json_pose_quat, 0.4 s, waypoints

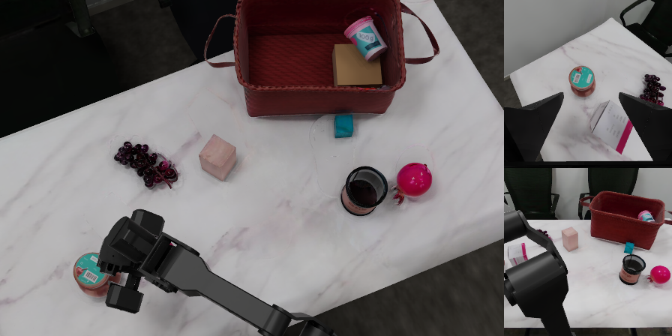R 439 165 186, 51 35 -79, 56 -83 -1, 86. Camera 111 118 1453, 22 -20 -95, -68 -74 0
{"arm": {"position": [0.439, 0.165, 0.186], "rotation": [0.098, -0.905, -0.274, -0.309], "gripper": 0.086}}

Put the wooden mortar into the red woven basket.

{"arm": {"position": [0.457, 0.194, 0.161], "rotation": [0.111, -0.891, -0.335, -0.287]}}
